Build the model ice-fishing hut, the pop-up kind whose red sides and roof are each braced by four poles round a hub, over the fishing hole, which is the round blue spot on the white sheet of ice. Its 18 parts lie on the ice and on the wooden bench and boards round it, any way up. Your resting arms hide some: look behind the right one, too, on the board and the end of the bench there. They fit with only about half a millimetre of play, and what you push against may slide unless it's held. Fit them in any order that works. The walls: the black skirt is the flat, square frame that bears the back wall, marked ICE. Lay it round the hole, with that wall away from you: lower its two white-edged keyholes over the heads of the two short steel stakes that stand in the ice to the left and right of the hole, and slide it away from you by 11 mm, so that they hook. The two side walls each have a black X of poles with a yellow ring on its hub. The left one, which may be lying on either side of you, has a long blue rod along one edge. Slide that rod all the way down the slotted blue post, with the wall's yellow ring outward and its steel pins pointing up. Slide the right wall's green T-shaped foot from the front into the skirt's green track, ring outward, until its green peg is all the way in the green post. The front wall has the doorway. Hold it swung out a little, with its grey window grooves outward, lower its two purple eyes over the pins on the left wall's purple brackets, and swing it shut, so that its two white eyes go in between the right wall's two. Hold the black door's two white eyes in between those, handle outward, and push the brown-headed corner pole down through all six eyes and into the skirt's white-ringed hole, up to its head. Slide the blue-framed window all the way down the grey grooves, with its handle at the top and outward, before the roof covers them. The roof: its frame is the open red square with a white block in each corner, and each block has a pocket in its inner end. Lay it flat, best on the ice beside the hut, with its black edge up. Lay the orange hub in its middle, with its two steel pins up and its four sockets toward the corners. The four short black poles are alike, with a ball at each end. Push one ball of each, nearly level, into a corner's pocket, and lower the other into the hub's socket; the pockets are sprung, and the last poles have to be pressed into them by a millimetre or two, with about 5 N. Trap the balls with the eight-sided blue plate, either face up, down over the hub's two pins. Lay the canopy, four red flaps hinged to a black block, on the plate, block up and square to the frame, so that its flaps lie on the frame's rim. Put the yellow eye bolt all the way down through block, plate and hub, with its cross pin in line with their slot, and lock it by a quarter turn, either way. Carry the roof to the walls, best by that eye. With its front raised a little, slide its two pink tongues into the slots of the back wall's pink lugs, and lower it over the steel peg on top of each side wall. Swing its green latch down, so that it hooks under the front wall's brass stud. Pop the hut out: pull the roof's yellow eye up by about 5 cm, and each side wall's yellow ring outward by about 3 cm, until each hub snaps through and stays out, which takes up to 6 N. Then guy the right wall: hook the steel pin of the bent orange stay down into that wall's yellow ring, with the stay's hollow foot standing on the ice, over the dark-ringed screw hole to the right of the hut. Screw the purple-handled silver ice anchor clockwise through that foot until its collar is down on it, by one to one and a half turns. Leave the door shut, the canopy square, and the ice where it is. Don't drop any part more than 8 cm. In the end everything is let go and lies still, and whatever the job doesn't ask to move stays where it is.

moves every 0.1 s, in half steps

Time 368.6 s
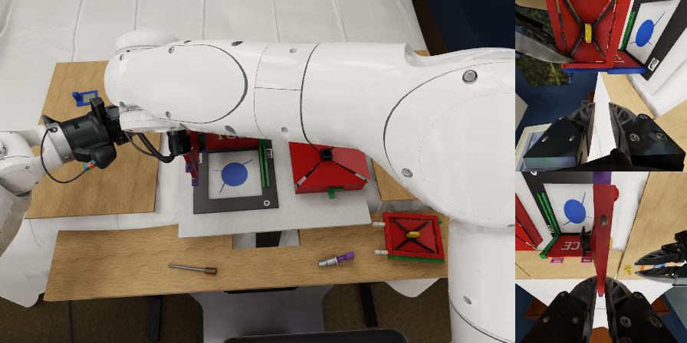C564 R468628346497587550400500494010e540549282 L446641353578527557480596483020e394619237

hold
R500518500
R500536500
R502548498
R502548498
R502548498
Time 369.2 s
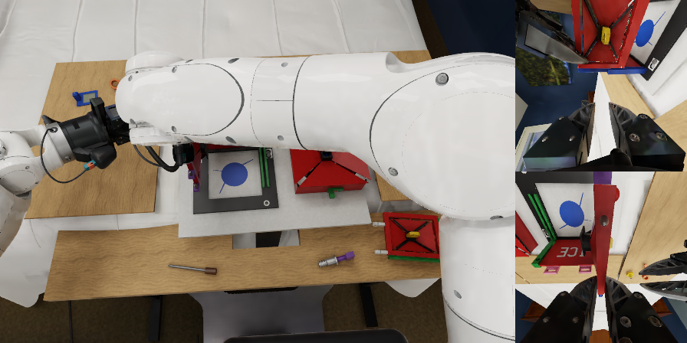C564 R468636346497587550400499494010e539552284 L446641353578527557480596483020e394619237

R502548498e501528524
R502548498e503532526
R500546498
R500530498
R502526498
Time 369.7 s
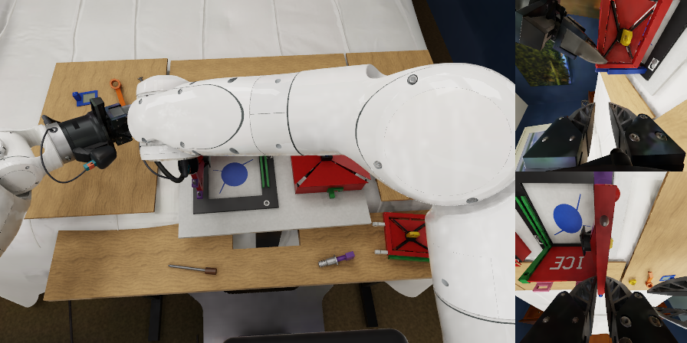C564 R468645346497587550400500494010e539557287 L446641353578527557480596483020e394619237

R502526498
R502528498e503522514
R502522498e505522516
R500518498
R500516498
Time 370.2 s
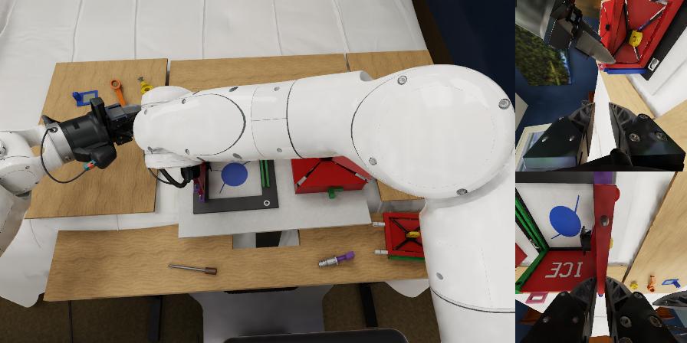C564 R468650346497587550400500494010e539561290 L446641353578527557480596483020e394619237

R502514498
R502516498
R502516500
R500512500e505518512
R500506500e508514510
